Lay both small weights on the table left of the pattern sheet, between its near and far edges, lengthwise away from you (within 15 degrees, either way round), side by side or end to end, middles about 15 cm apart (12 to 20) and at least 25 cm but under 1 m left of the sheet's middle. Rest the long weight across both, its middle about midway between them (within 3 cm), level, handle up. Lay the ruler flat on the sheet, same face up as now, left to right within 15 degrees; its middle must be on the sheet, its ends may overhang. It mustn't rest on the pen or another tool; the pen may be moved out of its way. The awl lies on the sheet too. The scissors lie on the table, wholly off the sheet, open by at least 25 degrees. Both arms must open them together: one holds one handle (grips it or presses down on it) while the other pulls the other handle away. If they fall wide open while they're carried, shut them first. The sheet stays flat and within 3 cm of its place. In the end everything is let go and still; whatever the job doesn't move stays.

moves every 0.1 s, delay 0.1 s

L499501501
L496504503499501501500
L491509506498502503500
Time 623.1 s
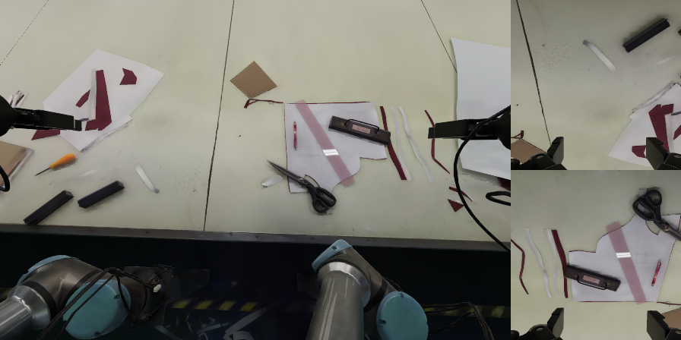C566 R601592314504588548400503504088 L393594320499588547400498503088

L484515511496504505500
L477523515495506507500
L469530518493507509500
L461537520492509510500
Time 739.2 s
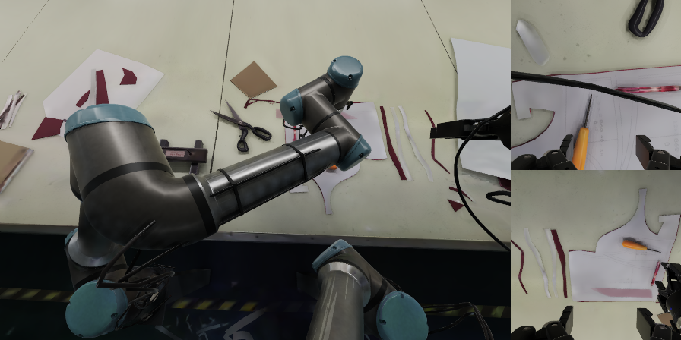C566 R601592314504588548400502503070 L547658356504600505503495600070

L381406532506468493500
L409430521505476495500
L381417518506469493500
L407437511505476495500
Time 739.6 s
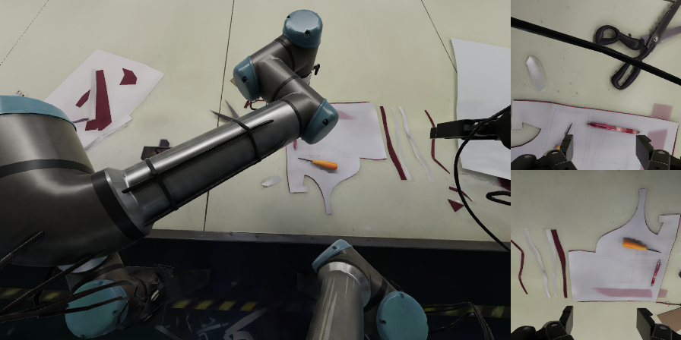C566 R601592314504588548400502503070 L522638363507599511479491597070

L376424506506468493500
L403442502505475494500
L372431493507468493500
L401448492505475494500
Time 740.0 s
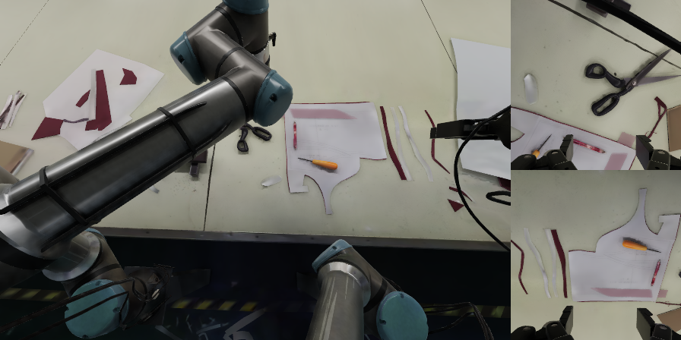C566 R601592314504588548400502503070 L496622365509598517456488589070

L372440481507467492500
L401455483505475494500
L375449469507467492500
L404462474505475494500
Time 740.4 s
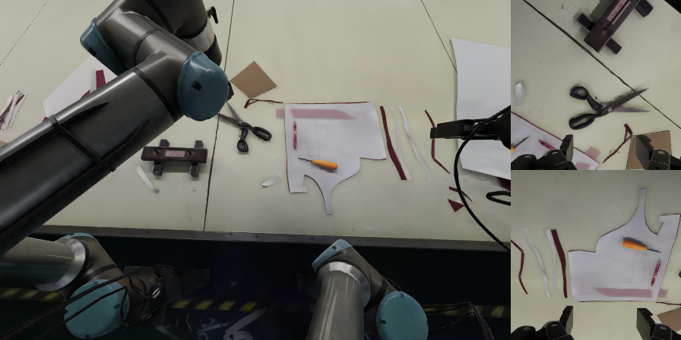C566 R601592314504588548400502503070 L469609361509597524435487575070

L382459460507468492500
L410470467505476494500
L391470452507470493500
L381472439508465491500
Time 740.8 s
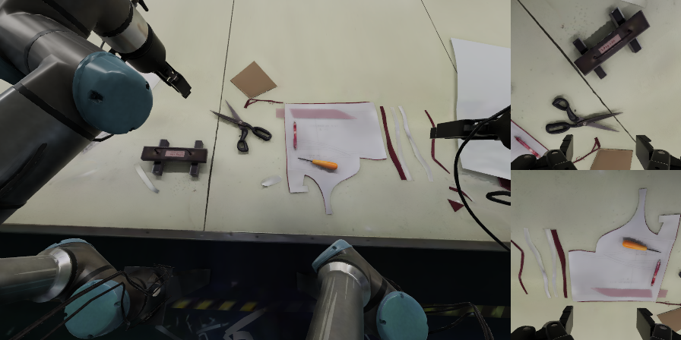C566 R601592314504588548400502503070 L443600353508595531419488557070

L403479448507471493500
L398483439508468492500
L402488435508468492500
L405493431508468491500
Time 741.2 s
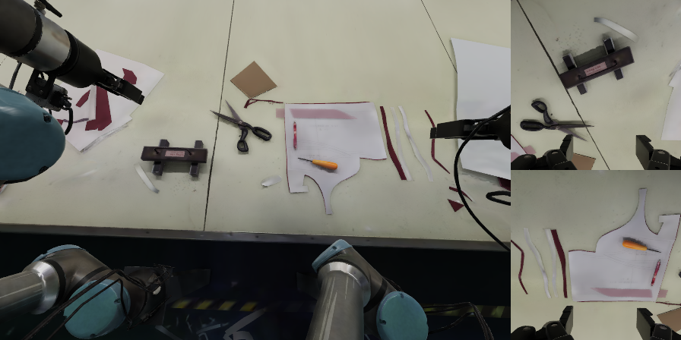C566 R601592314504588548400502503070 L418594340505592539406491533070

L413497432508470492500
L429500440507474493500
L449502454505481495500
L467502470503487497500
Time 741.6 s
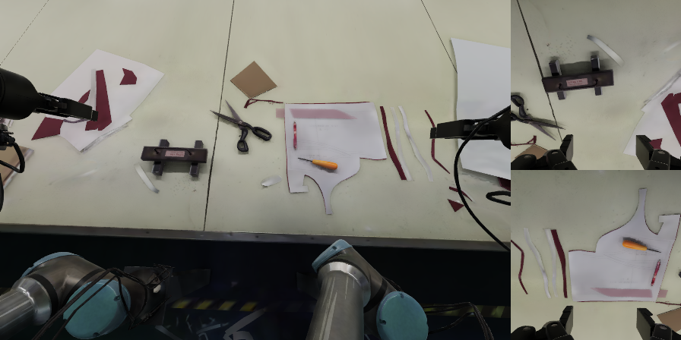C566 R601592314504588548400502503070 L398594324501589545400496509070

L481501482502493498500
L490501491501496499500
L495500495
L498500498
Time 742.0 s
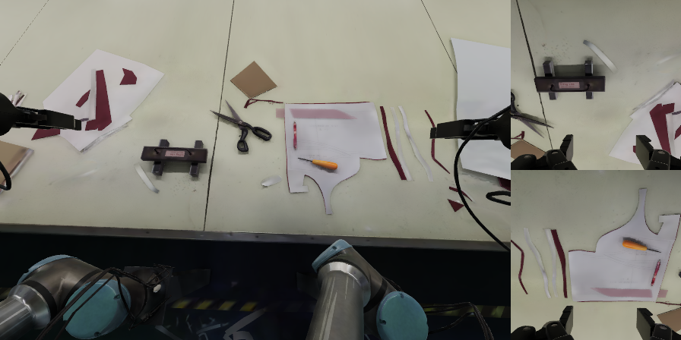C566 R601592314504588548400502503070 L394594320499588547400497503070

hold
hold
hold
hold
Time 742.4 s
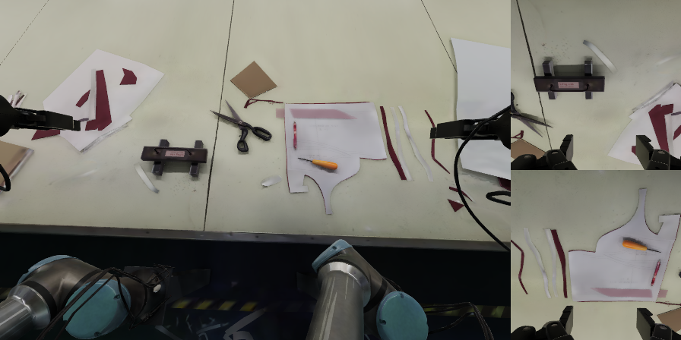C566 R601592314504588548400502503070 L393594320499588547400498502070

hold
hold
hold
hold
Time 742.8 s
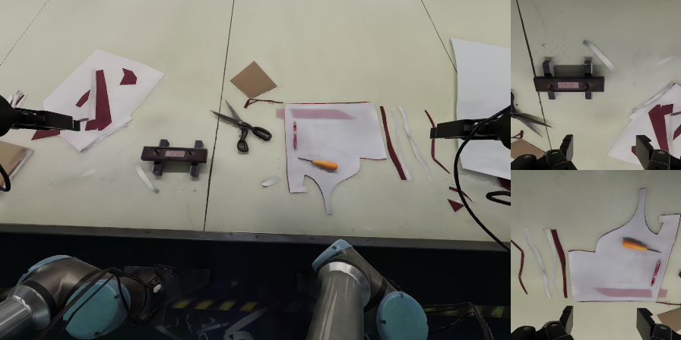C566 R601592314504588548400502503070 L393594320499588547400498502070

hold
hold
hold
hold
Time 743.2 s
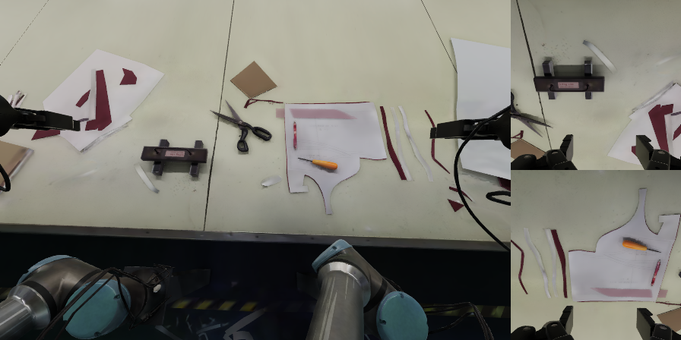C566 R601592314504588548400502503070 L393594320499588547400498502070

hold
hold
hold
hold
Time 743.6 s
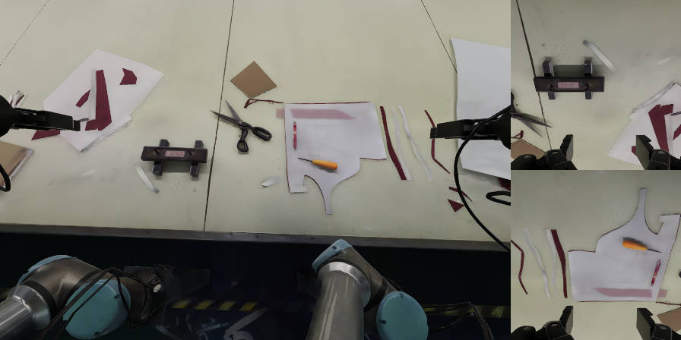C566 R601592314504588548400502503070 L393594320499588547400498502070

done
